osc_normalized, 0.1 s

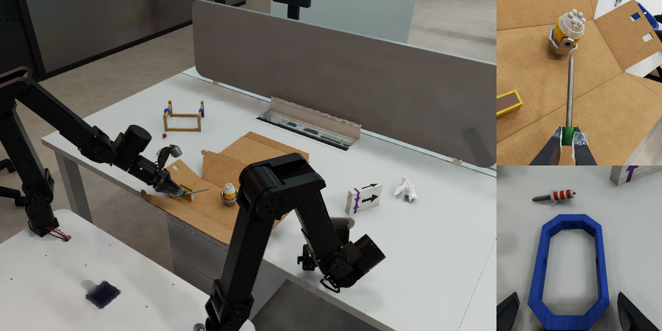R 349 -369 16, 72 45 -54, 53 -85 0, 77. L 261 47 75, 43 -68 -59, -50 -73 47, 11. Camera -411 -663 833, 67 48 -57, 58 -81 0

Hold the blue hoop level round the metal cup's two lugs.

[0.000, 0.000, 0.000, 0.000, 0.000, 0.000, -0.77, 0.000, 0.000, 0.000, 0.000, 0.000, 0.000, 1.00]
